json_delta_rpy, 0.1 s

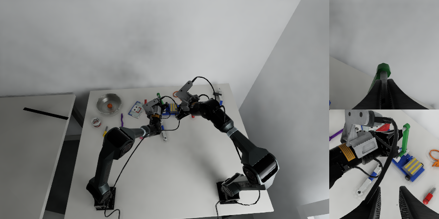R 323 -79 293, 50 41 -76, 72 -69 11, 24. L 479 26 158, 99 -10 -13, 0 -80 59, 9. Camera -187 15 1029, 57 -2 -82, -4 -100 -1

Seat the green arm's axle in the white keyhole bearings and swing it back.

{"right": {"grip": 0.26}, "left": {"position": {"x": -0.1, "y": -8.4, "z": 0.8}, "rotation": {"roll": 4.0, "pitch": 0.0, "yaw": 0.0}, "grip": 0.00}}
